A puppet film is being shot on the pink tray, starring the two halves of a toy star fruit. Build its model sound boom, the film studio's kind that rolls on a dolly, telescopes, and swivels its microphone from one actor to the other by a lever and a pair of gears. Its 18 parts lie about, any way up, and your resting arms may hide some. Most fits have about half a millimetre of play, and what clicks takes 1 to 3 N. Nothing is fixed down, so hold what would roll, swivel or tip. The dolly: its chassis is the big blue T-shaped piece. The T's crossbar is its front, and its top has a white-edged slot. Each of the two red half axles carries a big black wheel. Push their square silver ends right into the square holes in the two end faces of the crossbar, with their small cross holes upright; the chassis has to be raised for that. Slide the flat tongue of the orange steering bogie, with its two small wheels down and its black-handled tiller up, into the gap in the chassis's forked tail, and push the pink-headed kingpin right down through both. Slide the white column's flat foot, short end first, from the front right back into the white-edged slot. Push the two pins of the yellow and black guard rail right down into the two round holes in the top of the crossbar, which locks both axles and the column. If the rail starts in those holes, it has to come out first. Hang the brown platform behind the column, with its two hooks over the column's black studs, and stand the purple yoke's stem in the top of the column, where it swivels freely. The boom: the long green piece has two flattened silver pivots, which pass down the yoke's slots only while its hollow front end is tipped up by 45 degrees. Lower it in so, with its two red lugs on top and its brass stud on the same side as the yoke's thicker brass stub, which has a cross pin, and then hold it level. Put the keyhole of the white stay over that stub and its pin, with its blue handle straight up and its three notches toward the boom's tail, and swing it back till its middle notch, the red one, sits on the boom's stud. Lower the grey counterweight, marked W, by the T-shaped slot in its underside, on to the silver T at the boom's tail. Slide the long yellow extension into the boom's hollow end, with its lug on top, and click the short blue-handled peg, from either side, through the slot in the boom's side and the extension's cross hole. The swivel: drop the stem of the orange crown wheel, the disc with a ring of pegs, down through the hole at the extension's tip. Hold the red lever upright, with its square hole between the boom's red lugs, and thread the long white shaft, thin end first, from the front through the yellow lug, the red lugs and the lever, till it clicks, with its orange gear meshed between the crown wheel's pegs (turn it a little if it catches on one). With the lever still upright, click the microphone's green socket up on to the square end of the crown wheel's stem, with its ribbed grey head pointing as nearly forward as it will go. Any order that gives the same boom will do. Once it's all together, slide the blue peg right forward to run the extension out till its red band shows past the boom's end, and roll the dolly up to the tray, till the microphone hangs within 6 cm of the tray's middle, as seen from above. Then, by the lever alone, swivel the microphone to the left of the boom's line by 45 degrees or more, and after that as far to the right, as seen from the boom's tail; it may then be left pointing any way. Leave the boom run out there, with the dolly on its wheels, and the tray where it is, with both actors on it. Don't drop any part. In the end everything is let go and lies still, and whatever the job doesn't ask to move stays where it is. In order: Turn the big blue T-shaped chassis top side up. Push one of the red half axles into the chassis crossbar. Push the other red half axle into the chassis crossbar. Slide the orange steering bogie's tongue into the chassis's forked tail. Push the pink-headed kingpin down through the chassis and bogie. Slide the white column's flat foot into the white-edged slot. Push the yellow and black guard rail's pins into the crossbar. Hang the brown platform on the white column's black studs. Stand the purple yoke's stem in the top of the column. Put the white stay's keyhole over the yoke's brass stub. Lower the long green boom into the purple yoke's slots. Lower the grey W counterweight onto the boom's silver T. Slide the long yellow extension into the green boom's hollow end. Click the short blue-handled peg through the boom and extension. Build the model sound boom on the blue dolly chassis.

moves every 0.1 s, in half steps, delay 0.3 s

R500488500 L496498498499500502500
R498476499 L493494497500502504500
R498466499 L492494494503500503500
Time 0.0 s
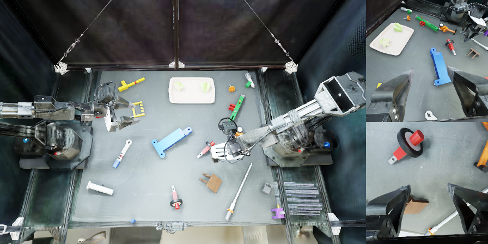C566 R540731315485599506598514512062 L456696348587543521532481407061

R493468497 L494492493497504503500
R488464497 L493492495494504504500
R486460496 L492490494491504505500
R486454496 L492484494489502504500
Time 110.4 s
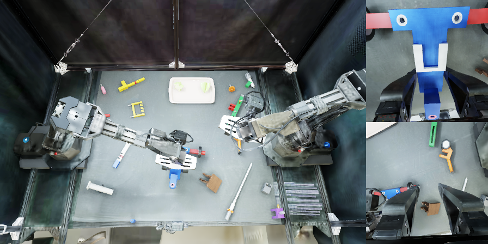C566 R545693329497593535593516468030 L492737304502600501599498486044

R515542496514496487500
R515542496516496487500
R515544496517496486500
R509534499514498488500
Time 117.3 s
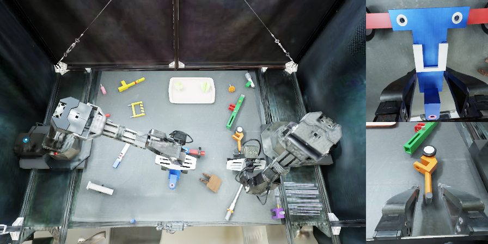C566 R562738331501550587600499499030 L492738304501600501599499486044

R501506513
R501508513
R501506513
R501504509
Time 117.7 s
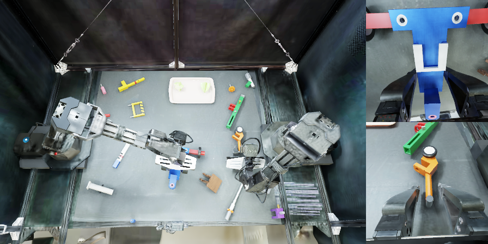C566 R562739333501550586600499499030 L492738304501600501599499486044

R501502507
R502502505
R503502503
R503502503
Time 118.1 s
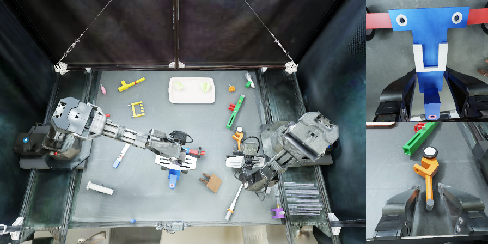C566 R562739334501550586600499499030 L492738304501600501599499486044

hold
hold
hold
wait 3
R500500500501498498471
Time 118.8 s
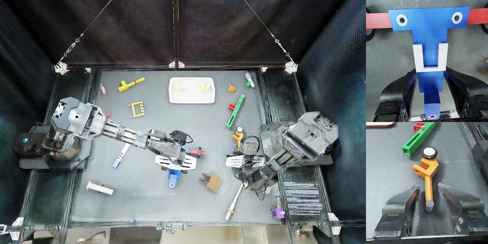C566 R563739334502550586600499498030 L492738304501600501599499486044

R500500500501498498471
R498500499500498500483
R500500500500498500490
R500500500500498500490
R498502499500500500490
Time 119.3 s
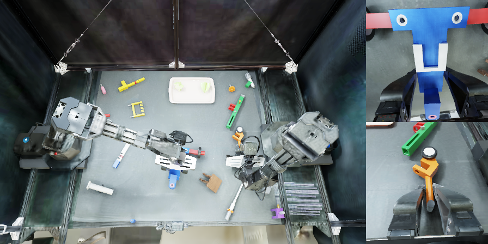C566 R563739334502550586600499498011 L492738304501600501599499486044

R498488499
R500476500
R500466500
R499462497
R500472500
R498484499
R498494499
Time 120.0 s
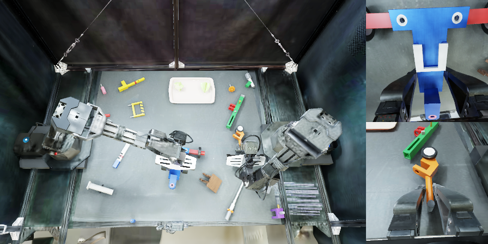C566 R563736335502550587600498499011 L492738304501600501599499486044

R499496497
R499496497
R499496497
hold
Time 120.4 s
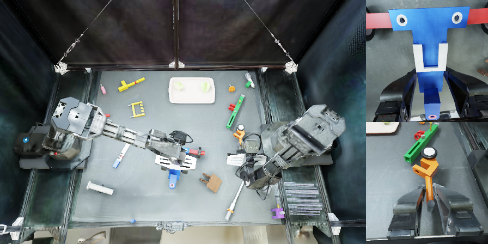C566 R563734335502550587600498498011 L492738304501600501599499486044

hold
hold
hold
hold
hold
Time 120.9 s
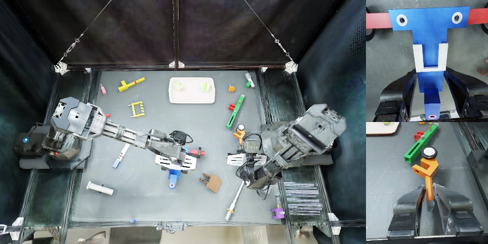C566 R563734335502550587600499498011 L492738304501600501599499486044

R500488496
R501478494498498499490
R498470488
R497468486497496501490
R497476488
R495478482494492504490
R493476480487488505490
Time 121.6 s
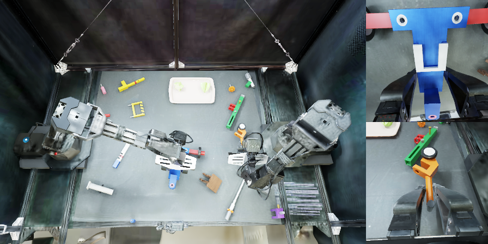C566 R563730334502550586600498499011 L492738304501600501599499486044

R495472476484484506490
R496472479484482506490
R498482484489486504490
R498482484489486504490
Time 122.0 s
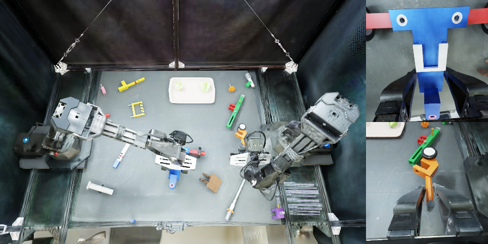C566 R562725332497555584600500503011 L492738304501600501599499486044

R499480482489484504490
R496476479487482505490
R497474477485482504490
R496482485489488504490
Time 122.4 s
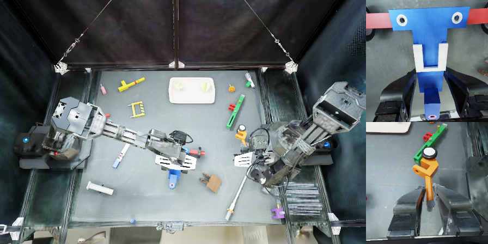C566 R562721329489561579599504511011 L492738304501600501599499486044

R496484483491486505490
R495482481489486504490
R495478476488482503490
R493476475487482505490
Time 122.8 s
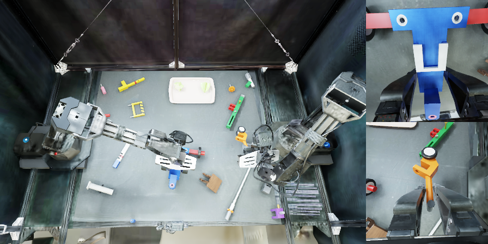C566 R562717326481566572598508519011 L492738304501600501599499486044

R493480480489486504490
R490482478492486503490
R487480475492488503490
R485478469492486503490
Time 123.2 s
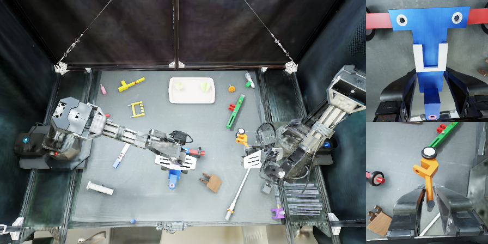C566 R562713323473571565596512527011 L492738304501600501599499486044

R485476465489486504490
R483474464489486504490
R482476466489486504490
R478478464492488503490
